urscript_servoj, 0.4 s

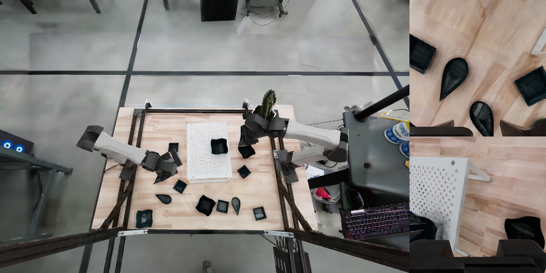R joints -32 76 65 -50 -1 58, 69 -169 179, 15 46 -87, 24 -87 -42, 18. L joints -4 80 49 -52 -12 -44, -55 261 73, 16 -17 -97, -87 -48 -6, 73. Camera -252 24 1051, 39 0 -92, 2 -100 0
servoj([-0.5648, 1.3231, 1.1359, -0.8743, -0.0224, 1.0047]) # right
rq_move(192) # right
servoj([-0.0720, 1.3943, 0.8611, -0.9116, -0.2025, -0.7645]) # left
rq_move(5) # left

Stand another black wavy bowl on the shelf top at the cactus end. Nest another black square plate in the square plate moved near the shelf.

servoj([-0.5861, 1.1371, 0.9256, -0.7690, 0.0499, 0.8230]) # right
rq_move(177) # right
servoj([-0.2697, 1.5114, 1.0191, -1.0982, -0.4038, -1.2663]) # left
rq_move(7) # left
